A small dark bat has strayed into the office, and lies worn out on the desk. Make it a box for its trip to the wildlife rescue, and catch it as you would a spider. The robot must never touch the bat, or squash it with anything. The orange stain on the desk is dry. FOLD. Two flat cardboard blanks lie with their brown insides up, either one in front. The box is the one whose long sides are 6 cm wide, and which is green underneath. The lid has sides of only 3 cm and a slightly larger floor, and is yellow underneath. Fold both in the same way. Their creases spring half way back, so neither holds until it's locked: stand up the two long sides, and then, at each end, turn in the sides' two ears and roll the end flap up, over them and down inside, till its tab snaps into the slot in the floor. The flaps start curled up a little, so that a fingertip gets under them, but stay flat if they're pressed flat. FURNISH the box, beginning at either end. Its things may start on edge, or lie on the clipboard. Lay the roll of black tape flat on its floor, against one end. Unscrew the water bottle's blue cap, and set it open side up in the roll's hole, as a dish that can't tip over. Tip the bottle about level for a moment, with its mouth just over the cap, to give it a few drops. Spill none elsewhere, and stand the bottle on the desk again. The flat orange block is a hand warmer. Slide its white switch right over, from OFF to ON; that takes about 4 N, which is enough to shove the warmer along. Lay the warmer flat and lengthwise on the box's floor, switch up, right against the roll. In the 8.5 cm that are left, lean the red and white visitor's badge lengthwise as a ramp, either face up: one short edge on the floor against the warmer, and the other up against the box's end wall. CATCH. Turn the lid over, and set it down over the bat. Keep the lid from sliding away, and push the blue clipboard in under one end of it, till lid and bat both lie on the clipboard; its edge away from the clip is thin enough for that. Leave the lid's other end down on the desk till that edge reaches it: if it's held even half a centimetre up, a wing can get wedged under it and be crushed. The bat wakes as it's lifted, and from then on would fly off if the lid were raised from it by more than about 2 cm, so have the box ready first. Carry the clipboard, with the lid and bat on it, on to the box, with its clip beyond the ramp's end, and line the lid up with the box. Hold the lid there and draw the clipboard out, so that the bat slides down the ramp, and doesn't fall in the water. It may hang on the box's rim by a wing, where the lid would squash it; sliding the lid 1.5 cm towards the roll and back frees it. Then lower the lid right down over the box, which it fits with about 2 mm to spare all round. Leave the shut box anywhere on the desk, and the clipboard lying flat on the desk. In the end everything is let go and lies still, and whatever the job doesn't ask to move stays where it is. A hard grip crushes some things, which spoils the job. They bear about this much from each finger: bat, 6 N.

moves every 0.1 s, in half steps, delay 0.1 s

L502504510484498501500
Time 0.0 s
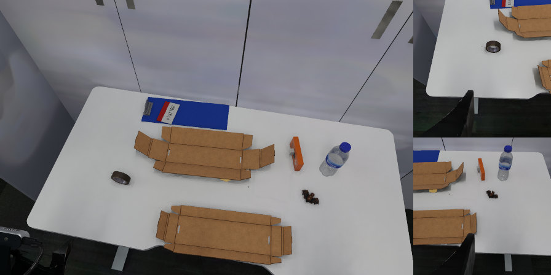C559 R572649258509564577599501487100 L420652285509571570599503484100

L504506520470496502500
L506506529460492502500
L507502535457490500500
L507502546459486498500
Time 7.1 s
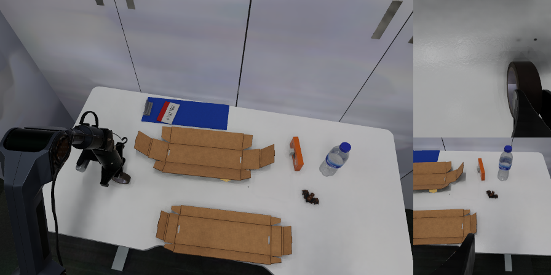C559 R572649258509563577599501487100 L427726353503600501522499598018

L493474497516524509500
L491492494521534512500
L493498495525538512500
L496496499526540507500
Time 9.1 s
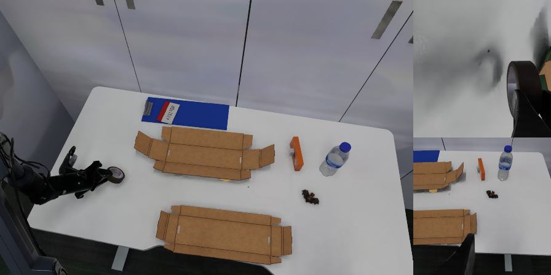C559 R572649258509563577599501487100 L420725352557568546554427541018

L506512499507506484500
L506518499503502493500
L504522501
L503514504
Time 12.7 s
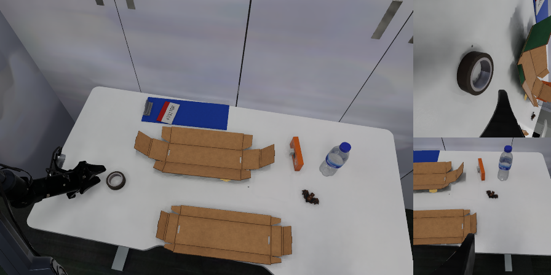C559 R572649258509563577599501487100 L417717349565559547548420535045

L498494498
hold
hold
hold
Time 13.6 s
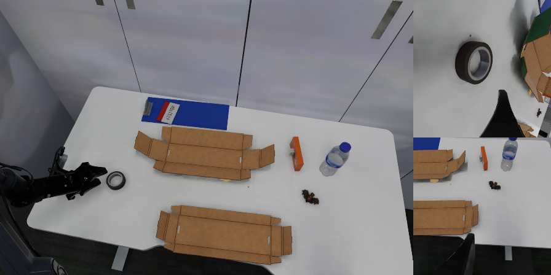C559 R571651260506572569599501490100 L420715345562566543555425536045

R499512547460482495500 L546502455496526542500
R500514553462480493500 L543502457498528541500
R499518559462478493500 L541502460499530539500
R498520564464474491500 L539502460499530537500
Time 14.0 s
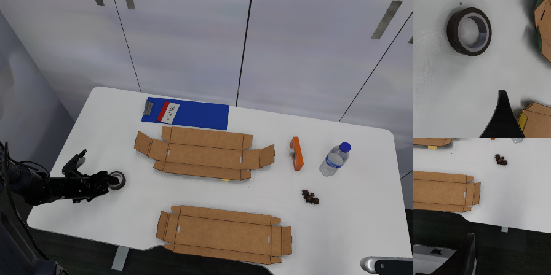C559 R571654266501588548600499499100 L429714337553579531575440527045

R494526566468470490500 L537502460501532536500
R490530567471466489500 L537500460501534536500
R486536566477460488500 L536500463502536534500
R483538562481456487500 L534500463504536534500
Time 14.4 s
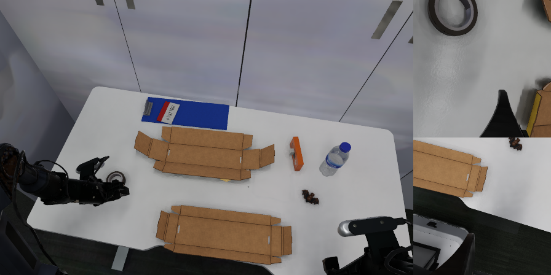C559 R569659275499596528599497516100 L437713330542588522589455510045

R478540557485454487500 L534500463506536531500
R475540552489452486500 L532500465506536531500
R472542548491452487500 L531500468506536529500
R472544544491452487500 L531498468508538529500
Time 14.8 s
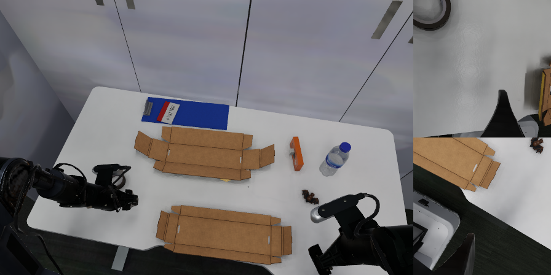C559 R566667283499599516591494540100 L444712324531593517595470489045

R469542542494450489500 L530498466508538529540
R469544542496450489500 L530498466510538529540
R467544543496450491500 L529498468510538529539
R465546543498450490500 L527498470511540528519
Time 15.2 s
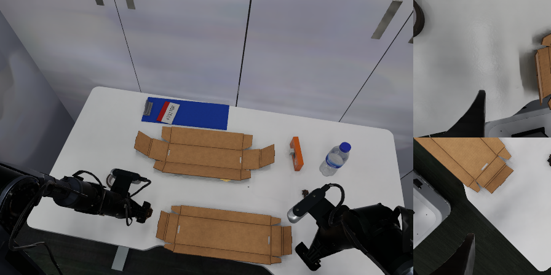C559 R561675288501599510577493563100 L451711318522596515593484466086

R465548543498448490500 L527498470511540526507
R463550544498448490500 L529496470511540526500
R463550544500448492500 L529496472511540526500
R462550544500448492500 L527496472513538526500
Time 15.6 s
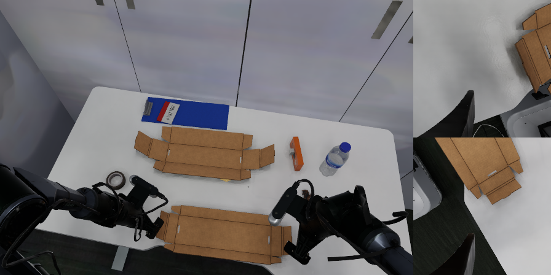C559 R556683294503600507557492582100 L457711312513598517583498444099

R460552546503448493500 L530494474515538526500
R460554546503448493500 L534492477517538523500
R458554547505448495500 L537492479517538523500
R458554545505448495500 L537494479517538523500
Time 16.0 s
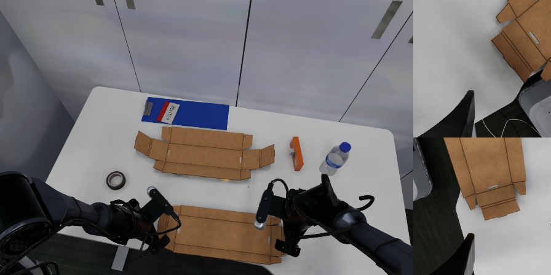C559 R551692301504600508532492594100 L462710306506597522567512427099

R469536532506464497500 L536496477519536525500
R483518519504480497500 L536498475519536525500
R494504511502490498500 L538496474521536525500
R498502509502494500500 L540496474521536526500
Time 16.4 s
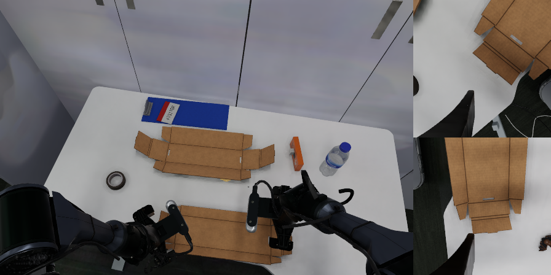C559 R547698305503599509516490598100 L469709301501595530547526416099

R497502505 L540496472523534526500
R499502504 L539496470525534526500
L541494468527532525500
L545494467529532525500
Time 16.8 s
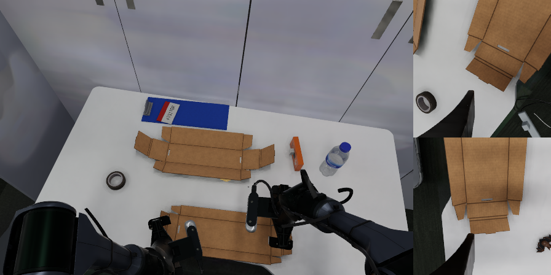C559 R547698305503599510514490599100 L476708295497591541523541412099

L545492467529528523500
L541492470528524521500
L534494475526518518500
L526494479521512514500
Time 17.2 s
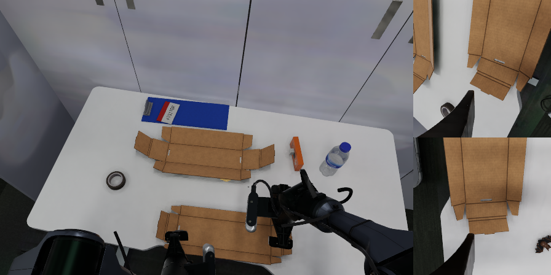C559 R546698306503599510513489599100 L484708289496584554503555416099

L521496484519508513500
L518496486516506511500
L514496489516504509500
L512496490514504508500
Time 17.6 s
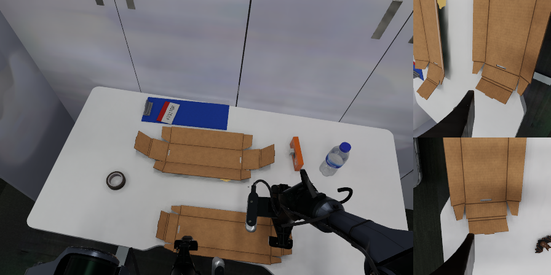C559 R546698306503599510513489599100 L488707286495579561496561421099

L510498490514504508500
L510498490512504508500
L511498492511502506500
L507498495509500504500
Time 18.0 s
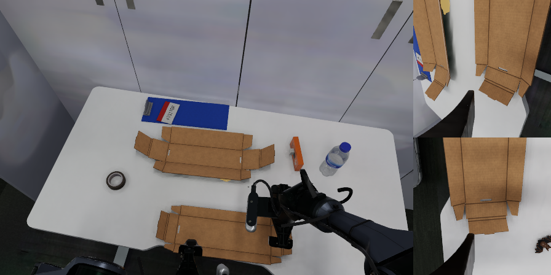C559 R546698306503599510513489599100 L490707284495576565492565424099

L502498498507500505500
L500498500507500505500
L500498500505500503500
L500500500505498503500
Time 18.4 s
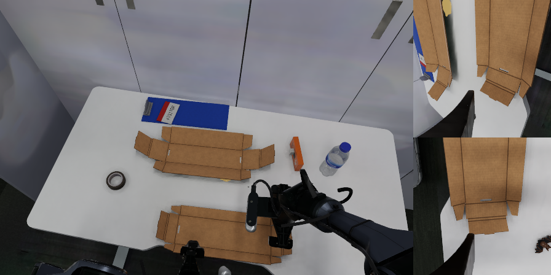C559 R546698306503599510513489599100 L491707283495575566491566425099

L500500500505498503500
hold
hold
hold
